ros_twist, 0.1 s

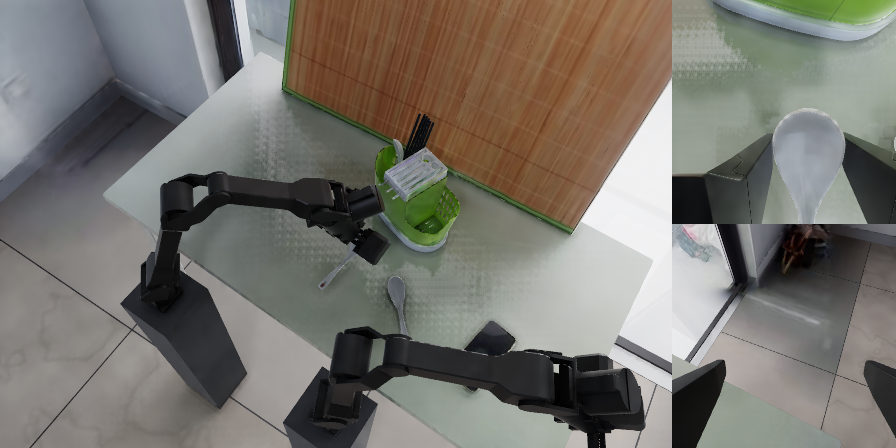R 188 -649 251, 30 -68 -67, -92 -40 0, 86. L 329 -79 85, 36 -17 -92, -14 -98 13, 34. Camera -211 -385 1183, 43 29 -86, 56 -83 0

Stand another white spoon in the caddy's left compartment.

right_twist: {linear: {x: 0.000, y: 0.000, z: 0.000}, angular: {x: 0.00, y: 0.00, z: 0.00}}
right_gripper: {position: 0.086}
left_twist: {linear: {x: 0.149, y: 0.044, z: 0.192}, angular: {x: -0.81, y: -0.88, z: -0.20}}
left_gripper: {position: 0.000}
